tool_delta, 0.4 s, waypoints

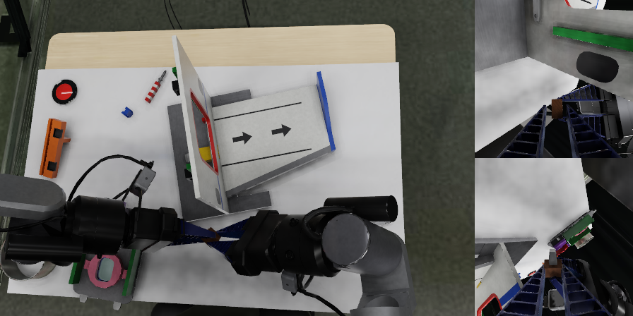R -136 756 18, -79 62 1, -43 -52 -74, 24. L -154 756 24, 79 61 -2, 60 -77 21, 29. Camera 856, -13 97 21, 99 13 0

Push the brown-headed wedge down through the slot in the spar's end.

R499500500500500500489 L500500500501500500471
